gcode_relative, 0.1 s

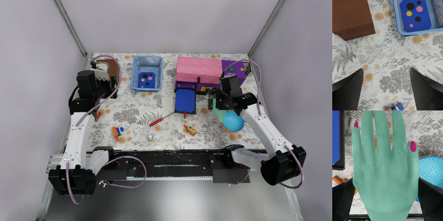R 252 -244 167, 60 0 -80, 0 -100 -1, 87. L 302 290 241, 86 -13 -50, -15 -99 0, 70. Camera -193 41 940, 47 -2 -88, -1 -100 2

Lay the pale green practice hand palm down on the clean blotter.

T1 G91 G1 X0.7 Y26.7 Z0.7 A-0.2 B0.0 C0.8 S46.0
T2 G91 G1 X0.0 Y0.0 Z0.0 A0.0 B0.0 C0.0 S69.9
